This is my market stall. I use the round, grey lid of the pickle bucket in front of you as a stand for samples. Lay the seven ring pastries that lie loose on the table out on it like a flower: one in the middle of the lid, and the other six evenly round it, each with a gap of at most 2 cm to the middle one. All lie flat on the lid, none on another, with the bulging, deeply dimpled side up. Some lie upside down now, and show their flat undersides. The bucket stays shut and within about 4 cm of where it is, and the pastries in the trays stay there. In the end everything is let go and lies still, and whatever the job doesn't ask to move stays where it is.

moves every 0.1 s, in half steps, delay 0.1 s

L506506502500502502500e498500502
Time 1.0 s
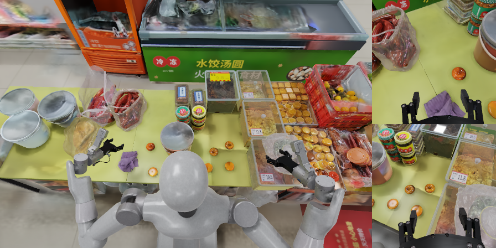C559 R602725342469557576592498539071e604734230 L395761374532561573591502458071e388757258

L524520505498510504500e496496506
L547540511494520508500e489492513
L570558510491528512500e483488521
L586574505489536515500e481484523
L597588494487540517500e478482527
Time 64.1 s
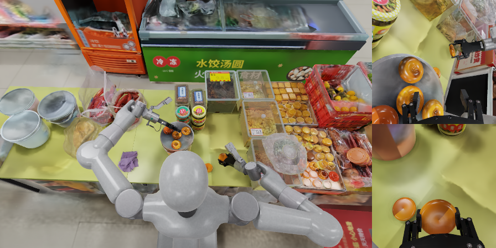C559 R553795365455569557578498563051e625715267 L484759394581556484534431436070e396709335

R482478503514496509490 L521490483483498485500
R482478503514498507490 L523490485483498485500e508500506
R482478503512498507490 L523490485483500487500e510498509
R482478503512496507490 L521492487485500489500
R480478503514496507490 L521490485483498485500
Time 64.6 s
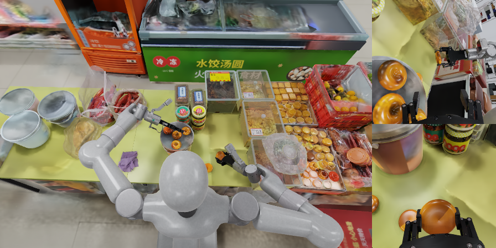C559 R548789366449558563576496565051e624715265 L490756390588542478525419448070e397711337

R480480503514496507490 L521492483483498485500
R480480503512498507490 L521492483483498485500
R482480505512498507490 L523490483483500487500e508502506
R478478503514496507490 L523492483483500487500e510500507
R488488501508498502490 L513496491490500493500
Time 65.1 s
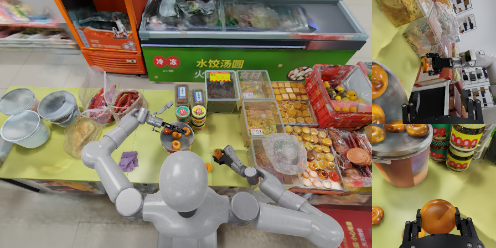C559 R543783367443547568574493567051e624715266 L495754386593525474514409462070e398714337

R488490501506498502490 L511496491490500491500
R486484503510498505490 L517492489487500489500
R486486503508498504490 L515496489490500491500
R488488501506498502490 L515496489490500491500
R486486503508498504490 L515494491490498491500
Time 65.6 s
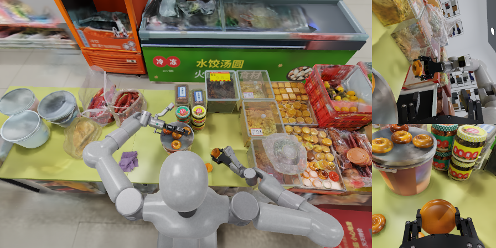C559 R540780367441541569573490568051e624715267 L498752384595516473507405471070e399715338

R486486503508498504490 L515496489490498491500e504498504
R492492502 L510494493494500494500e506494504
R494492504506500502490 L508498492494502496500
R492490504508500502490 L510494495492500494500
R492492502506500502490 L510496493492500494500
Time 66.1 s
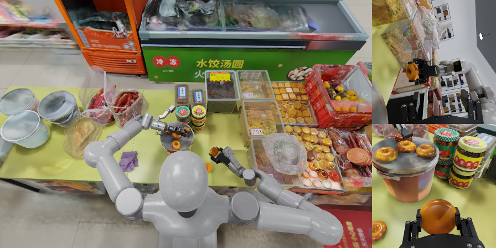C559 R537777368439535571572489568051e625715268 L501751382596507473501403477070e399716338

R492492502504500502490 L511496491492500496500
R492492502504498502490 L510494493494500496500
R492490502 L508498492494500496500
R494494502504500502490 L508496494494500494500
R494492504 L508498494496500496500
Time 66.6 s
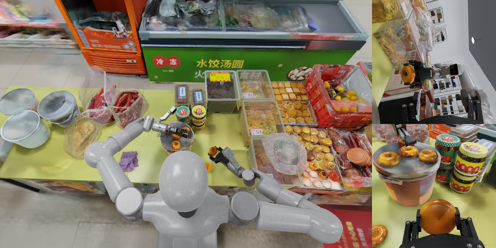C559 R535775368437531571572488568051e625715270 L503751381596502473497401483070e400718339

R494494502504498502490 L508496496496500496500
R496494502 L506496496
R496496502504500500490 L506496496496500496500
R496496502 L506494496496500496500
R494494502502500502490 L506496494496500496500
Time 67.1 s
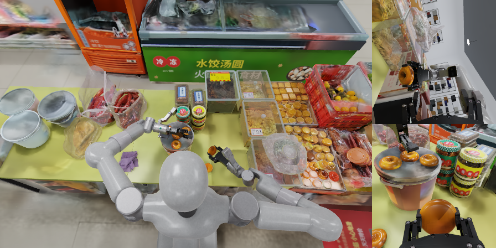C559 R534774368437529572572486568051e625715271 L504750380596498474494401486070e400719339

R494494502 L506496494
R496494502504500502490 L506498496496500498500
R496494502 L506496498496500496500
R496496502 L506498496496500496500
R496494502504500500490 L506496496
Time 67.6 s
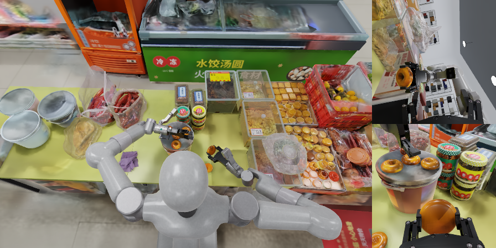C559 R533773369436526572572486568051e625715272 L505750379596495474492401489070e400720339

R494492502 L506496496496500498500
R496498500 L504496498
hold
hold
hold
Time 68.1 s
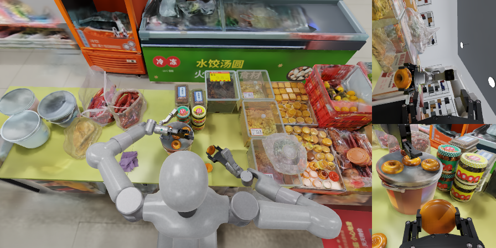C559 R532773369436525573571485568051e625715274 L506750379596493474490401491070e400720339

hold
R496494506506498500490e499500510
R483484517516496497490e500502532
R466472526528496498490e498508560
R440456525538492504490e495518584
R421442517539490512490e486532595
R412434503537490522490e480544593
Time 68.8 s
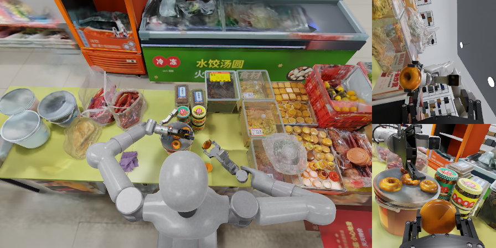C559 R524763374433506574570469565051e624718286 L506749379596493474490401491070e400720339

R418434491532490530490e475552581
R435446486522492529490e474548561
R461468490513496519490e482534537
R484490495504498508490e493514514
hold
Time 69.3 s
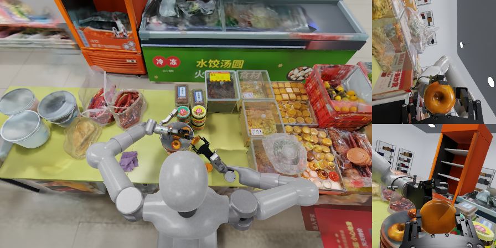C559 R509749372431475568572469562051e620727301 L506749379596493474490401491070e400720339

hold
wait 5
L504500492
L511500485
L513500483
L513500483
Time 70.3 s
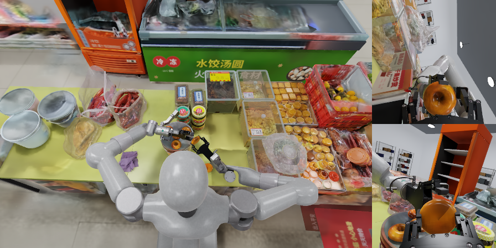C559 R509749373431475568573470562051e619727302 L508750377596493474490401491070e400720339

L511500485
L511500485
L511500489
L509500490
L502500496502500500460
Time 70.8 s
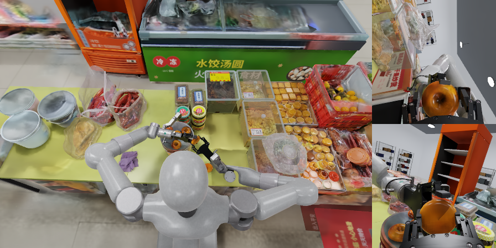C559 R509749373431475568573470562051e619727302 L511750372596493474490401491070e399720338

L498500500502500500460e496508496
L498498502500500500460e496508496
L498498502500498500460
L498500502500498500460
L498500502500500500460
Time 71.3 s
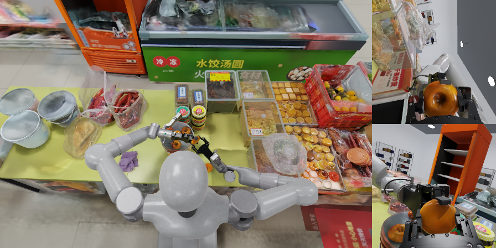C559 R509749373431475568573470562051e619727302 L511750372596493474490401491052e399721338

R500502500500500498520
R500502500500500498520
R500500500500500500517
R500498500500500500505
hold
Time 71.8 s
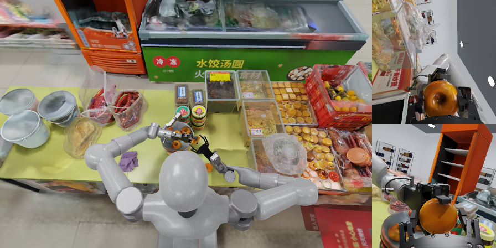C559 R509749373431475568572469562070e619727301 L511750372596493474490401491052e399721338

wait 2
R504500494 L498500504
R507500490 L493500510
R513500485 L487500515
R517502479 L485500517502500500490
R519510479494498496500 L483502519512500507490
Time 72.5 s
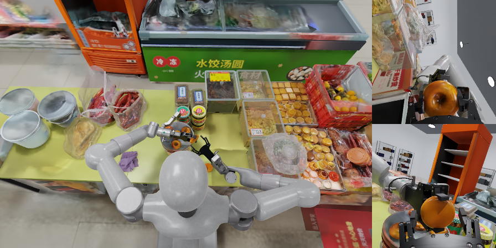C559 R510748371431475568572469562070e621726299 L509749374596493474490401491052e399721338

R519516481488496491500 L481506517517502513490
R521518487489498489500 L479502519521500515490
R521518491491498489500 L477504517521500515490
R517520491490498491500 L475506513521500515490
R517520491490500491500 L475508511519502515490
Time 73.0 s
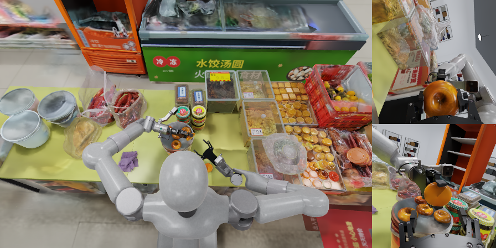C559 R514753366427487568568470567070e623721290 L504751379596509474502403475052e397717337

R515522491490498491500 L475510511521502517490
R514524493490498491500 L475510511521500515490
R514524495489498489500 L475510509521500515490
R514524493489498489500 L475512509519502515490
R514522495491498489500 L475510509519502515490
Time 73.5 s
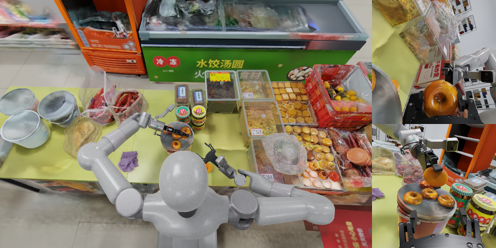C559 R518760364425500566564471572070e625718283 L497754381593528476516411458052e395712335

R512524495490498491500 L475512509521500515490e491472489
R512522497490498491500 L476512507521500515490e489470487
R512524497491498489500 L474512504521502517490
R510522497491498489500 L474512506521502517490
R510524497490498491500 L476510507519500515490
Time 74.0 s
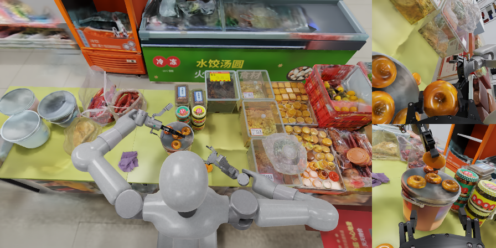C559 R521767362424514564559473576070e625716278 L491758383587545482527423442052e392706332

R510524497490498491500 L476512505519500515490
R512526497489498489500 L476512505521502515490
R510524499491498489500 L476512505521502515490
R508524498491498489500 L476512507519502515490
R508526498491498489500 L476512505519502515490
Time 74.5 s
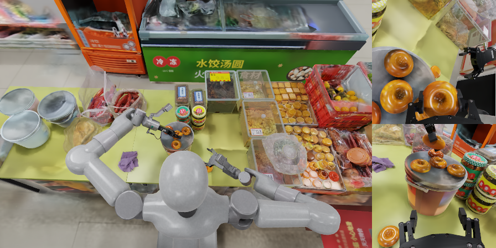C559 R523774361425527560555476580070e625715276 L484761385580560491537440429052e389703328

R510524499491498489500 L476512505521500515490
R510526499489500489500 L476512505521500515490
R510526501491500489500 L476512505519502515490
R504512500496498496500 L486508501512502509490
R504512500494498496500 L486508501512502509490
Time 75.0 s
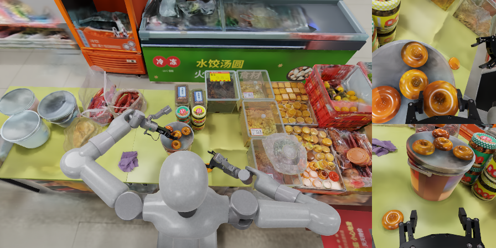C559 R525781360427539556552478583070e625715276 L478764387571570502543458420052e386701323

R506520500492498492500 L482512503515502513490
R504514502494500494500 L486506501512500509490
R504514502494500496500 L488506501512500509490
R504516500494498494500 L484510503513500511490
R504516500494498494500 L486510501512502509490
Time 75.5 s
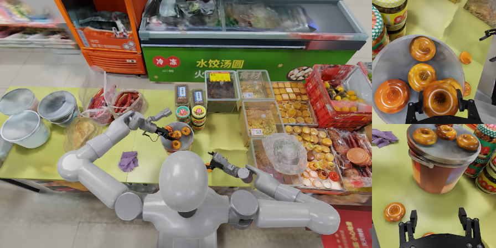C559 R526785359428546553550481585070e625715277 L474766387564576510546472416052e384700320

R502508502 L492506500508502504490
R502508502496500496500 L492506502508500506490
R504512502494500494500 L490508501510500507490
R502510500496498496500 L488508499508502506490
R500508500496498496500 L490506501508502506490
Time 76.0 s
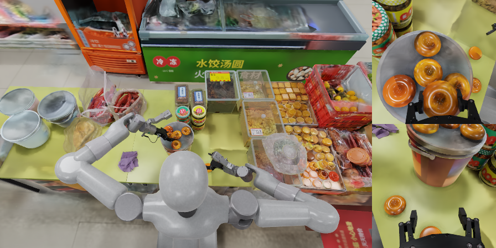C559 R527789359430552550549483586070e625715278 L472768388560579516547481414052e382700318

R502510502 L492504502508500506490
R500506502498498498500 L492506500506500504490
R502508502498500496500 L492506500506500504490
R502508502498500496500 L494506502506500504490
R500504502 L496506500506502504490
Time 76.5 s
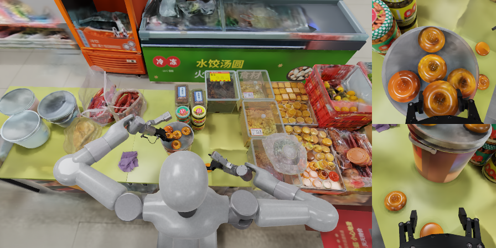C559 R527791359432555548547484586070e625716279 L469769388556580520548489413052e381700317

R500504500498500498500 L496506500506502504490
R502506502496500498500 L494504500
R500504502 L494504500504500504490
R502504502498498498500 L496504500504500504490
R502506500 L496504500504500504490
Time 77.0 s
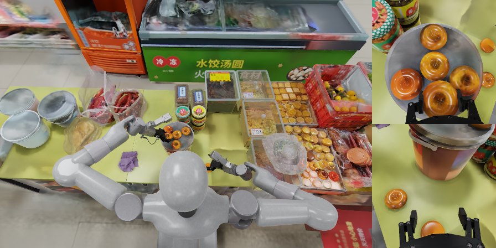C559 R528793358432558546547485587070e625716280 L468770388554581523548494412052e381700316

R502504504498500498500 L494506502504500504490
R502506502 L496506500504502502490
R500504502498500498500 L496506500504502502490
R502506502 L496506500504500504490
R500504502498500498500 L496506500504500504490
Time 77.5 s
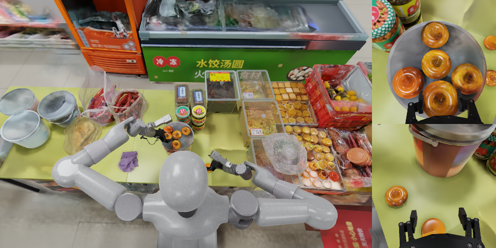C559 R528794358433560545546486587070e625716281 L467771389551582526547498412052e381701315

L498504498
hold
hold
hold
R498514502496498496500e499504514
R498550502483498487500e495508550
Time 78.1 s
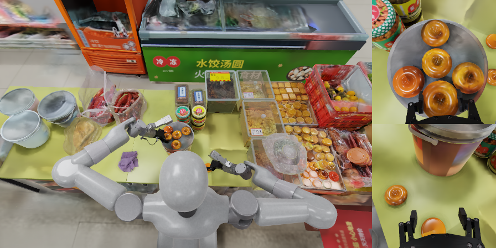C559 R528795359434561544546487588070e624717283 L467772389550582526547499412052e380701315

R502584500467496474500e485510589
R508590498464494464500e475502611
R514574499470492462500e470492604
R514544503482492473500e474490573
R506516506495496490500e488494531
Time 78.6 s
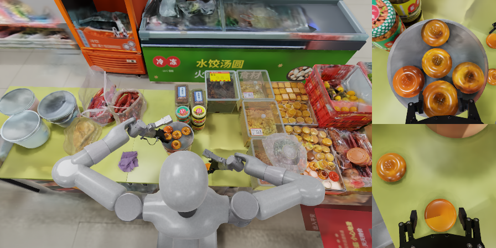C559 R531815357452585522542500591070e621717302 L467772389550582527547500412052e380701315

R502504504
hold
hold
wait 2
R502512502 L500510502
R502522502 L500522502
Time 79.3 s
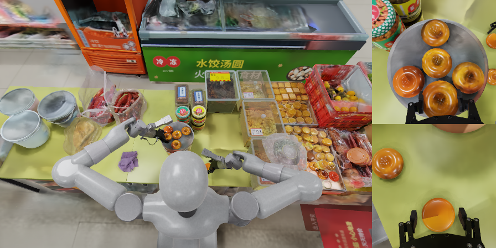C559 R531816358454586520541500591070e619717306 L467772389550582527547500412052e380701315

R502530498 L498530500
R500530496 L500530498
R500526496 L500526498
R500522496 L500522498
R500514496500500498460 L500514500500500500514
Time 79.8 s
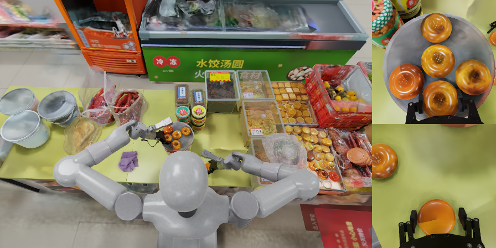C559 R531821358454586521541500591070e618718308 L467778389550582527547500412052e381702316

R500508496500500498460 L500506500500500500508
R500504494498498500460 L500502498500500500506
R500502494498498500460
R500502496500500500460
R500502498500500500460
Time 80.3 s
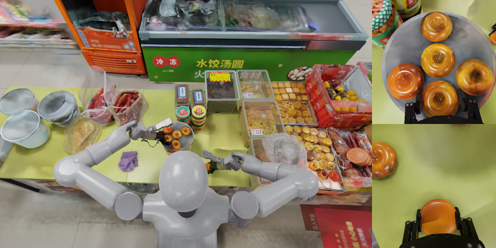C559 R531823358454587521541500591052e617719309 L467778389550582527547500412060e381703316

R500496496 L500498500
R500490496 L500492500
R500478500 L500480500
R500470504500500502490 L502470500
R496466506494502508490 L504468498508500492510
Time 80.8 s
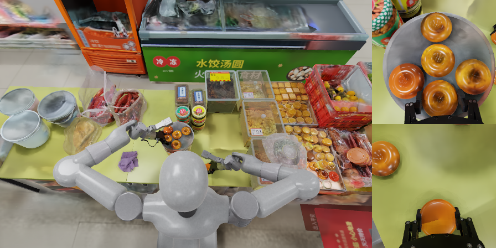C559 R532821357454587519541501591052e618718308 L467776389550582527547500412060e380702315

R494466506489502511490 L506470494515500485510
R493468510489502511490 L507474490515500481507
R493468510489504511490 L511478487515502483500
R491468510489504511490 L511484483515502483500
R491470510489504511490 L513486479515500483500
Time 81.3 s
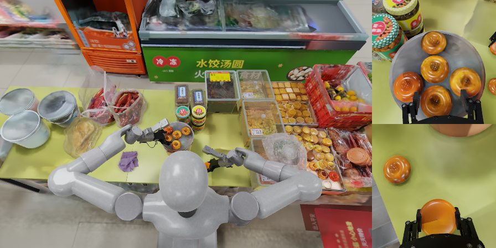C559 R529813357446584511541515590052e619716306 L469769387561570537547505412070e376705307

R491470510489502511490 L511488479513500483500
R491470510489502511490 L513488477513502483500
R489470509489502511490 L513490479513500483500
R488470507489502511490 L515492477513500483500
R487470509489502511490 L515492477515502483500
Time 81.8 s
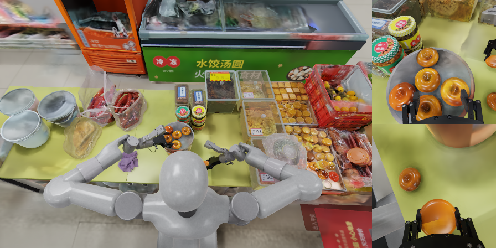C559 R527806357438578502541530586052e619715306 L473765383571554545547511413070e372710298

R487472509489502511490 L513494477515502483500
R487472509489502511490 L513494477513500483500
R486472507489502511490 L513494477513500483500
R486470507489502511490 L513492477513500483500
R486470507487502513490 L513494477513500483500
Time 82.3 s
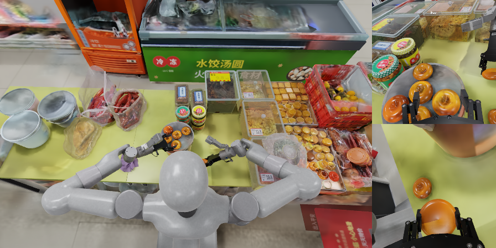C559 R523799358430571495538544581052e618715308 L477762377579534551548516414070e371713292

R486472507487502513490 L515492477513502483500
R488474507489502511490 L515494477513502483500
R486474505489502511490 L513492477513502485500
R486474505487502511490 L516494475511502485500
R486476503487502511490 L515492479513500483500
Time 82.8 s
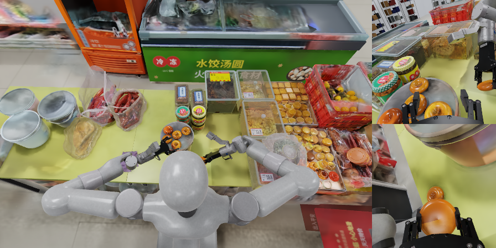C559 R520792359422561488534557575052e617715310 L480758372583514553550521416070e371715291

R486476505487502511490 L515492477513502483500
R484474503487502513490 L515494479513502483500
R484474505487502513490 L513492481513502483500
R492486504494502506490 L509500486504502492500e503514510
R492486504494502506490 L509498486506500492500e503516510
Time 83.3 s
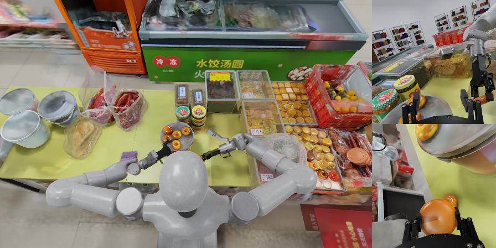C559 R516786360416552484529569567052e615716313 L484755367585494553553524418070e372717297

R486476501489502511490 L511488483513500485500
R484474503487502513490 L515488479513502483500
R484476503487500511490 L513490481513502483500
R484476505487500511490 L513488483513502483500
R484474505487502513490 L515488483513502483500
